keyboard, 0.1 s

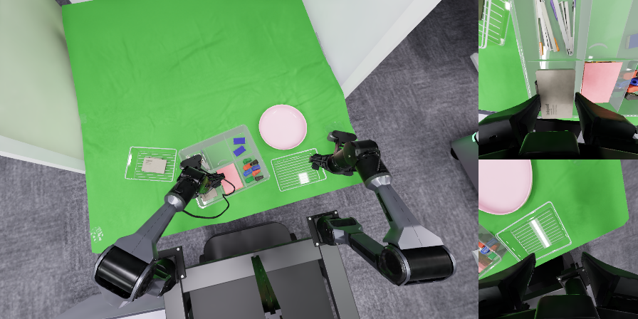R 310 735 138, 1 100 0, 98 -1 -21, 80. L -125 804 77, 0 100 0, 91 0 41, 59. Camera 884, 0 97 22, 100 0 0

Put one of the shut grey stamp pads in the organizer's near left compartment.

R> x1 L> a2 s2 x10
